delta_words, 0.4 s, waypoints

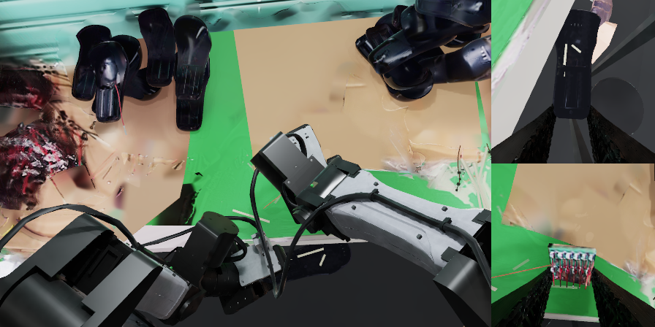R 43 818 273, 6 90 44, 91 -23 34, 54. L -54 905 140, 57 81 14, 35 -9 -93, 43. Camera 850, -9 93 36, 100 9 0

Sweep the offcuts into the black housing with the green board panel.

R left 2 up 2 away 1 tipaway 1 close 40 L up 1 away 2 tipaway 0 close 43
